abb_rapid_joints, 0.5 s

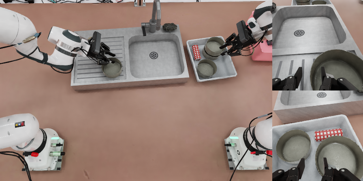R joints 4 18 -13 -129 53 124 -135, 509 -470 111, 0 61 -79, 100 -2 -2, 43. L joints 14 27 -41 -131 -73 151 136, 465 173 107, -1 -77 -64, -100 1 0, 43. Camera -99 33 1037, 36 1 -93, 0 -100 -1
T_ROB_R: MoveAbsJ [4.4,18.0,-12.7,-128.6,52.8,124.4,-135.3], vmax, fine, tool0;
T_ROB_R: g_MoveTo 42.8;
T_ROB_L: MoveAbsJ [13.7,26.9,-41.3,-131.0,-73.0,150.8,135.8], vmax, fine, tool0;
T_ROB_L: g_MoveTo 43.0;

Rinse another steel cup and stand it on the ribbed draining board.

T_ROB_R: MoveAbsJ [5.0,20.7,-10.6,-128.8,57.9,128.6,-137.6], vmax, fine, tool0;
T_ROB_R: g_MoveTo 42.7;
T_ROB_L: MoveAbsJ [17.7,14.4,-40.8,-134.9,-69.5,140.9,129.1], vmax, fine, tool0;
T_ROB_L: g_MoveTo 42.5;
